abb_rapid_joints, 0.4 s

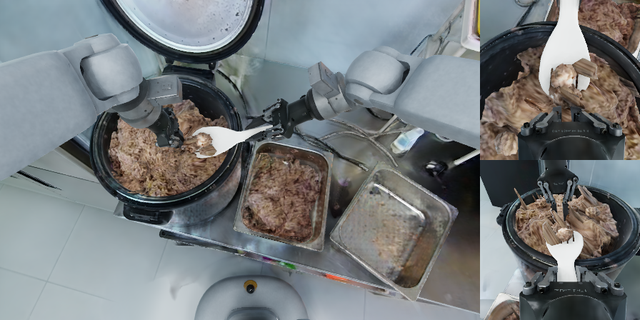R joints -118 -62 68 91 95 -2 -45, 498 20 315, 2 75 -66, 100 -2 1, 31. L joints 102 60 -51 -95 -73 21 53, 493 187 281, 9 -20 -98, -99 -7 -8, 16. Camera 180 52 876, 40 -1 -91, -4 -100 0
T_ROB_R: MoveAbsJ [-117.6,-62.0,67.9,91.0,94.6,-1.5,-44.9], vmax, fine, tool0;
T_ROB_R: g_MoveTo 30.6;
T_ROB_L: MoveAbsJ [102.0,60.2,-51.0,-95.0,-73.3,20.7,52.8], vmax, fine, tool0;
T_ROB_L: g_MoveTo 16.0;

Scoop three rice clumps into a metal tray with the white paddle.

T_ROB_R: g_MoveTo 0.0;
T_ROB_L: MoveAbsJ [102.1,61.5,-51.0,-94.8,-74.6,20.8,52.3], vmax, fine, tool0;
T_ROB_L: g_MoveTo 16.1;
